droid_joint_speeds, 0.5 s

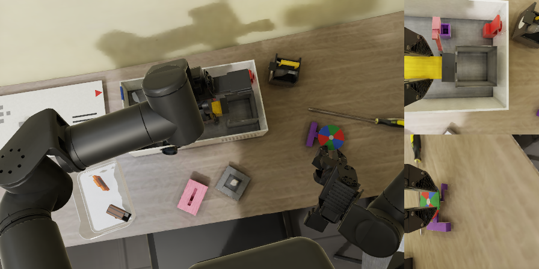R joints 87 -140 -1 -143 69 81 68, 258 -316 56, 44 -34 -83, 53 85 -7, 24. L joints -68 21 -82 -105 18 78 -49, 411 -19 111, 0 -23 -97, -100 0 0, 33. Camera 202 34 990, 16 -3 -99, -16 -99 0

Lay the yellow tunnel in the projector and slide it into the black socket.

[0.55, 0.19, -0.59, 0.45, 1.30, -0.33, 1.15, 0.78, 0.00, 0.01, 0.00, -0.01, 0.00, 0.00, 0.00, 1.00]
